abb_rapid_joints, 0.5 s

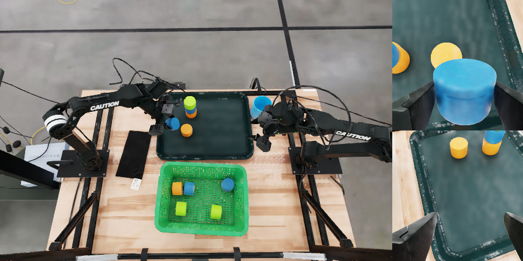R joints -18 48 40 -36 -1 0, 85 -209 191, 23 68 -69, 95 -32 -1, 62. L joints 34 93 66 -39 23 39, 148 117 135, -12 -51 -85, -98 19 2, 51. Camera -301 4 1036, 42 1 -91, -1 -100 -1
T_ROB_R: MoveAbsJ [-17.9,48.0,40.0,-35.8,-0.6,0.3], vmax, fine, tool0;
T_ROB_R: g_MoveTo 61.6;
T_ROB_L: MoveAbsJ [34.1,92.8,65.7,-39.0,22.9,39.4], vmax, fine, tool0;
T_ROB_L: g_MoveTo 50.8;

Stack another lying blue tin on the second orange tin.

T_ROB_R: g_MoveTo 62.3;
T_ROB_L: MoveAbsJ [39.0,93.5,50.9,-6.8,38.5,34.3], vmax, fine, tool0;
T_ROB_L: g_MoveTo 38.4;
